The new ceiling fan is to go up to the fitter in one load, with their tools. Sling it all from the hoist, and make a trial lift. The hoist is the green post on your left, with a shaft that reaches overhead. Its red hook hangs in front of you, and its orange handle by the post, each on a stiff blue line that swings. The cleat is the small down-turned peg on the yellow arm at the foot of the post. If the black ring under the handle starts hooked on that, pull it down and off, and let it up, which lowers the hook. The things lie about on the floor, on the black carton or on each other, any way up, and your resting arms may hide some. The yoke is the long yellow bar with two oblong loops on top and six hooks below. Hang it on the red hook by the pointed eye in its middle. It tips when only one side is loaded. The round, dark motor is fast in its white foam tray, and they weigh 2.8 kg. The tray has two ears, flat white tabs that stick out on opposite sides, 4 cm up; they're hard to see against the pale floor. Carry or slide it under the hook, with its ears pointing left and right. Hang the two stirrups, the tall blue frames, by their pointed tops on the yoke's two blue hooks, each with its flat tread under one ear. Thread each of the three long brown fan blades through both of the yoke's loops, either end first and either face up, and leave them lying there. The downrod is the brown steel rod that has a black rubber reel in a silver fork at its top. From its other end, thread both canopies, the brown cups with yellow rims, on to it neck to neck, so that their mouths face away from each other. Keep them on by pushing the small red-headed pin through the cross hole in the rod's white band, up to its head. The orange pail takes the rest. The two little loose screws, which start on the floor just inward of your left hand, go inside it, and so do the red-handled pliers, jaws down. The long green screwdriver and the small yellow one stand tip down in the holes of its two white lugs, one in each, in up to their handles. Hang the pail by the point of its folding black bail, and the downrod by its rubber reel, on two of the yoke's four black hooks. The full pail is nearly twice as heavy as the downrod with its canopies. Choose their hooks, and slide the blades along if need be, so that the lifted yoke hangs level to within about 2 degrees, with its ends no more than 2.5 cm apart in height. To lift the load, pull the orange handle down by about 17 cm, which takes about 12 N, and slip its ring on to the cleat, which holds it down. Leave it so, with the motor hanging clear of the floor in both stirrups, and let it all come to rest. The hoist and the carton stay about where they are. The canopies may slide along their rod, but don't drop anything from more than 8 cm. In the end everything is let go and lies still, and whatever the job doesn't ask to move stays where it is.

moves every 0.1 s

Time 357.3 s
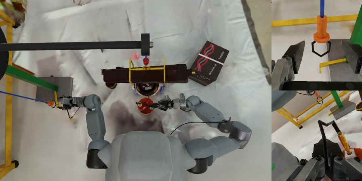C579 R506826289401515497505548588006e625758238 L343815292405532500500500600058e432793204

R527484490498512506495
R530487490498512505495
R530487492498512505495
R530488495499512505495
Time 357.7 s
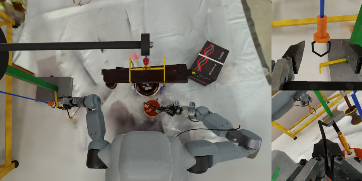C579 R520823285402511514518552584006e632750228 L343815292405532500500500600058e432793204

R530489497500512504495e510485476
R530492501501513503495e508487477
R530492504501514504495
R530495508502514503495
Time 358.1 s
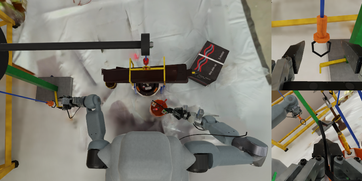C579 R531822284405507531530553579006e634745221 L343815292405532500500500600058e432793204

R531498510503514501495
R531500515503514501495
R529499517503514501495e499500481
R526497519503515500495e499500479
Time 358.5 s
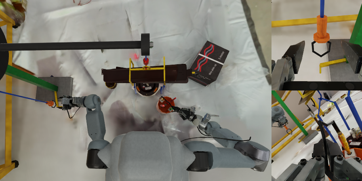C579 R546825289415507552547551572006e635742215 L343815292405532500500500600058e432793204

R525494521503515500495
R521488524502515500495
R518486526502515499495
R514482526502514499495e500494484
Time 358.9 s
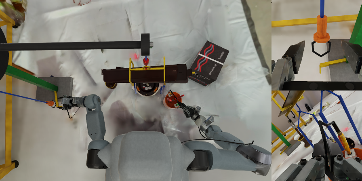C579 R556824297427509568562549561006e636740212 L343815292405532500500500600058e432793204

R511480527501514500495e499496481
R510477529501514500495
R508476530501514500495
R507473531501514499495e500495490
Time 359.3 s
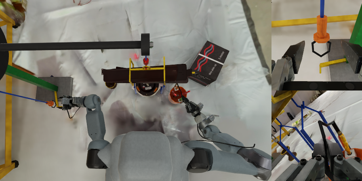C579 R563820308445513583577548543006e636737207 L343815292405532500500500600058e432793204

R505472531501514499495e498498485
R506471532501514500495
R505470532501514500495
R502472529502511500495e495508487
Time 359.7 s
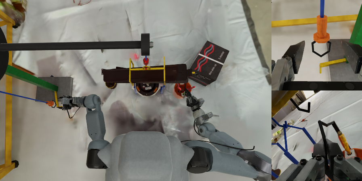C579 R568814319464518592585546525006e635736203 L343815292405532500500500600058e432793204

R499474526502508500495e491513482
R501477520502506501495
R499479517503504501495
R495481516503502501495e491513488
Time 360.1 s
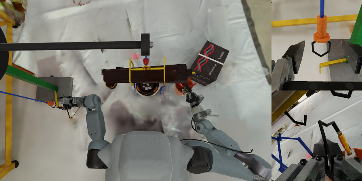C579 R569810325471519594587546517006e633740199 L343815292405532500500500600058e432793204

R495481516503501501495e489516485
R498482512503501501495
R498484510503500500495
R497485510503500501495
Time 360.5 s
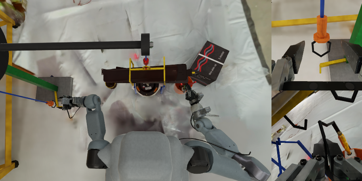C579 R569809328472519594587546516006e630744195 L343815292405532500500500600058e432793204

R496483512504500501495e492511492
R496483512503500501495e491513491
R498484511503500501495
R498484509503500501495
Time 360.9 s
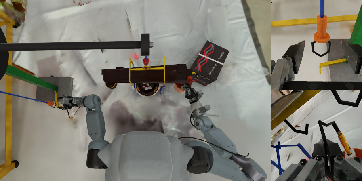C579 R568808331472519594587546517006e628747193 L343815292405532500500500600058e432793204

R498485507503500501495
R498486506503500500495
R498486506503500500495
R498486505503500501495
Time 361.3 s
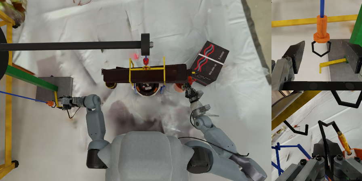C579 R568807331473519594587546516006e628748194 L343815292405532500500500600058e432793204

R498486505503499501495
R498487505504499501495
R498487505504500500495e498503498
R499488505503501500495
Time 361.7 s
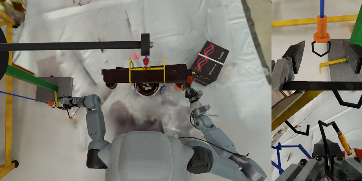C579 R568807332472518594587546517006e628748193 L343815292405532500500500600058e432793204

R499487505
R498487504503499501495
R498487504503499501495
R499488504
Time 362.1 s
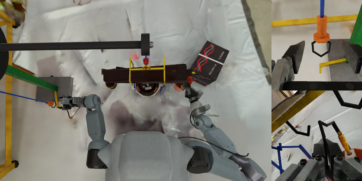C579 R567807332472518594587546517006e627748193 L343815292405532500500500600058e432793204

R500489504
R500489504
R500489504
R499490503
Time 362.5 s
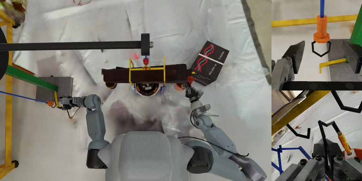C579 R568805332472517594587546518006e628748193 L343815292405532500500500600058e432793204

R498493502
R499496501
R500497501
R500497501
R500497501
R500497501
R500497501
R499498501
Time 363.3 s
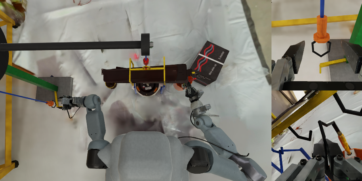C579 R568804333472516595587546518006e628748193 L343815292405532500500500600058e432793204

hold
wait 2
R494496500501500502495
R489493499501499504495
R486494498501499504495
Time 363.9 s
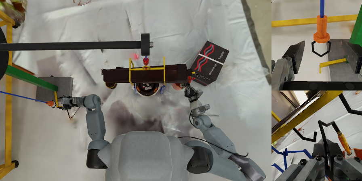C579 R565803333471514595586548519006e627749193 L343815292405532500500500600058e432793204

R486497499
R485501499
R484501499e490513494
R485503499e489513494
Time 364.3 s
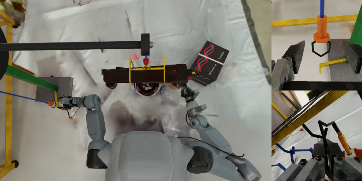C579 R559803332471513595585549520006e624753192 L343815292405532500500500600058e432793204

R488504499
R493508500
R497514499
R500518500
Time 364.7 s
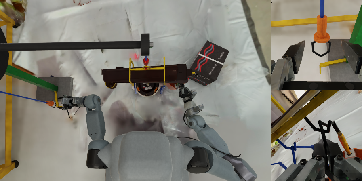C579 R557805332470513595585549520006e621757191 L343815292405532500500500600058e432793204

R500517500
R497514500
R495513499
R495511498
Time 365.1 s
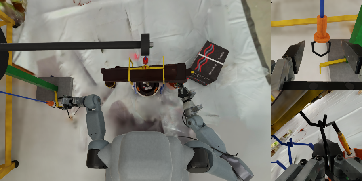C579 R556809333471512595585549520006e619761192 L343815292405532500500500600058e432793204

R496513497e493506495
R495513496e492507495
R495514496
R495514497
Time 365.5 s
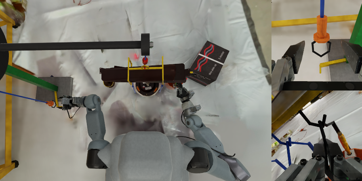C579 R554810333471511595585549520006e616763191 L343815292405532500500500600058e432793204

R494515497
R495514496
R497513496497499500495
R499511496
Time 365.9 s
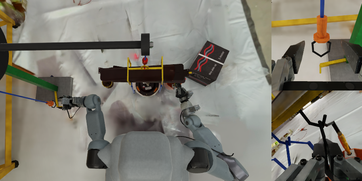C579 R553811333470511595585549521006e615764191 L343815292405532500500500600058e432793204

R500510497
R500510496
R499510496
R499510496
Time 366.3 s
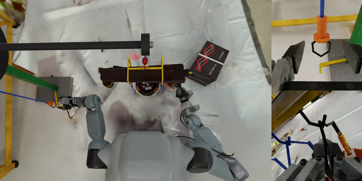C579 R553811333470511595584549521006e615764191 L343815292405532500500500600058e432793204

R499510496
R499510496
R499510496
R500509497
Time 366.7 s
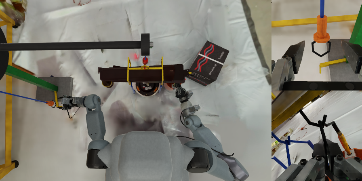C579 R552812333470512595584549521006e615764191 L343815292405532500500500600058e432793204

R501506498
R501504499
R501503499
R501503499
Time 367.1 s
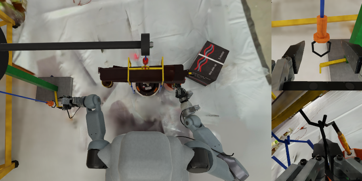C579 R552813333470513594585549520006e615764191 L343815292405532500500500600058e432793204

R500503499
R500503499
R501503499
R500503499
R500503499
R500503499
R500503499
R500503499
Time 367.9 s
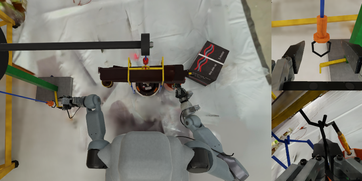C579 R552813333470513594585549520006e615764191 L343815292405532500500500600058e432793204

R500502499
hold
hold
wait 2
R501500500500500500514
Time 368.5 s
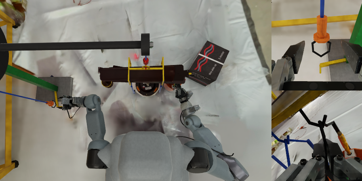C579 R552814333470513594585549520006e615764191 L343815292405532500500500600058e432793204

R500500500500500500509
R500500500500500500507
hold
hold
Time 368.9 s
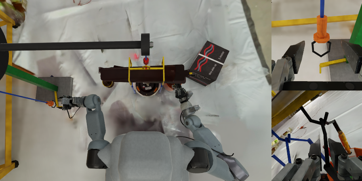C579 R552814332470513594585549520014e615764191 L343815292405532500500500600058e432793204

hold
R500500500500500500512
R500500500500500500512
R500500500500500500508
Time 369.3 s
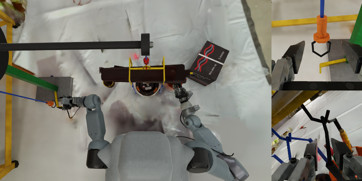C579 R552814332470513594585549520024e615764191 L343815292405532500500500600058e432793204

hold
hold
hold
hold
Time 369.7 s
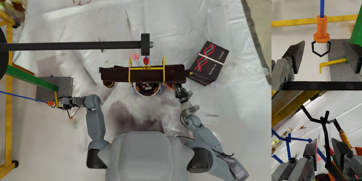C579 R552814332470513594585549520026e615764191 L343815292405532500500500600058e432793204

R503499494
R505498489
R507493489
R508489491
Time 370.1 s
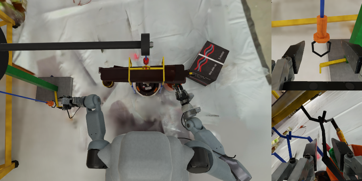C579 R554814329470514594585549520026e617761189 L343815292405532500500500600058e432793204

R510483496e505488491
R511478500e506487492
R508484502
R502492501
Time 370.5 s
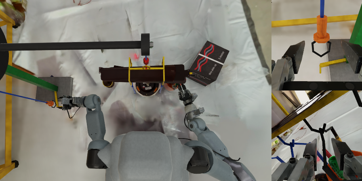C579 R558808328470514594585549520026e619756187 L343815292405532500500500600058e432793204

hold
hold
hold
hold
hold
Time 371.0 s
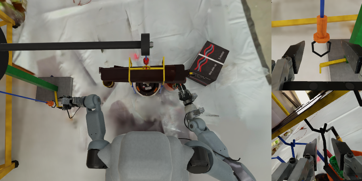C579 R558807328470513594585549520026e619756187 L343815292405532500500500600058e432793204

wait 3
R503502485499499500500 L488504500
R506504471498499499500 L477508500
R505505475 L479505499
R496513481495497498511 L483505499e500501506
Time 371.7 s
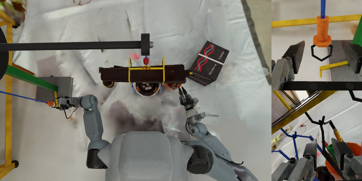C579 R559809319469517593585549520027e621750183 L337817292405532501501500600058e429793204

R491522481492495496511e501493494 L482506501e500501506
R489528478491494495507e500494494 L479507498
R491530482493495497507 L482505499
R493533487494496497506 L486503499
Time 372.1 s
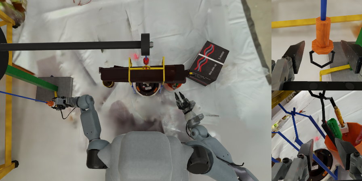C579 R554820312462529588586547521039e622748182 L330820292405532500500500600058e428793206

R494536488494496497500 L488503500
R496523493496498498500 L492501500
R497524494497498498505 L493500500
R495531493496497498505 L493501501
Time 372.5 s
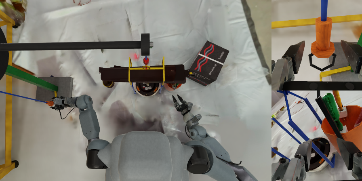C579 R552829309460534585586546522043e621751183 L328821292405532500501500600058e427793207

R496536491495497498500 L491501500
R497525494497498498500 L493500500
R498521496498498499500e492510499 L496499500
R497520496498498499500 L499499501
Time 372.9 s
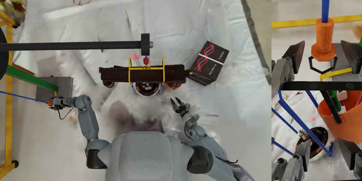C579 R550840306457539582586546523046e618755184 L326822292405532500500500600058e426792207

R499520497497499498500
R499516497
R499512498499499499500
R499511498
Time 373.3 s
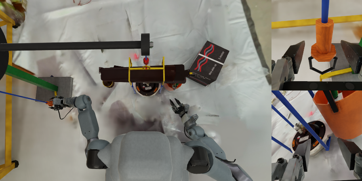C579 R550847305457542580586545523046e617758184 L325822292405532500500500600058e426792207

R498509499499499500500
R498509498
R499508499499499499500
R499508498
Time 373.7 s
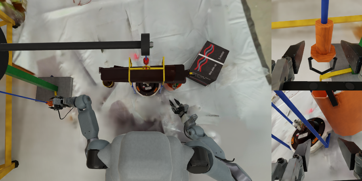C579 R549850304456544579586545524046e616759185 L325822292405532500500500600058e426792207

R499505499
R500503499 L500500500500500500460
R500501501 L500500500500500500460
L500500500500500500460
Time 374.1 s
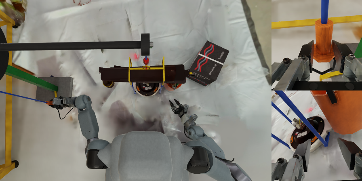C579 R549851304456544578586544524046e616760185 L325822292405532500500500600025e426792207

L500500500500500500471
L500500500500500500479
L500500500500500500479
L500500500500500500479
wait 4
L500503500
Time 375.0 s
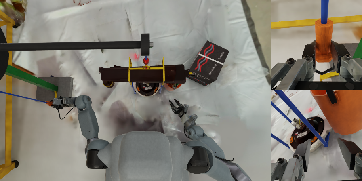C579 R549851304456544578586544524046e616760185 L325822292405532500500500600022e426792207

L500506500
L501511500
L502517499
L503524498
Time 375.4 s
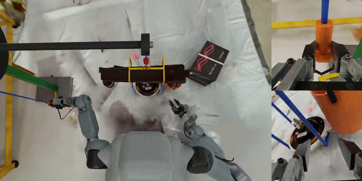C579 R549851304456544578586544524046e616760185 L324823293405530501500498600022e426793208

L504529497
L506533497498500497490
L507535497498500497490
L507536496498500497490
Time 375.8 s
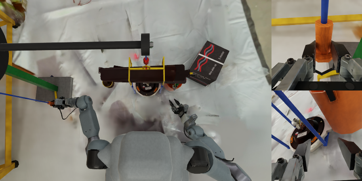C579 R549851304456544578586544524046e616760185 L324831293404529501500497600022e426793209

L507536495497500497490e498499500
L507536495497500497490e496499500
L506536495497501497490
L508539494497501496490
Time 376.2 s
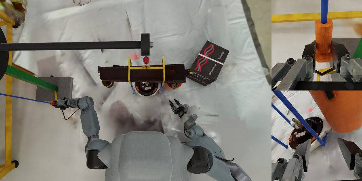C579 R549851304456544578586544524046e616760185 L324837293404529501501497600022e425793210

L508540493497500496490
L509541494497500496490
L510541493497500495490e498500503
L511542492497500495490e497499503
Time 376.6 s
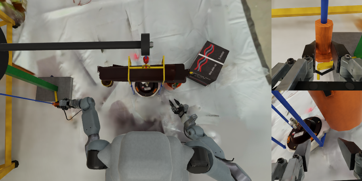C579 R549851304456544578586544524046e616760185 L324847293404529502501497600022e424793212

L509540492497500496490
L509540492497500496490
L509539492497500496490
L510540491497499496490
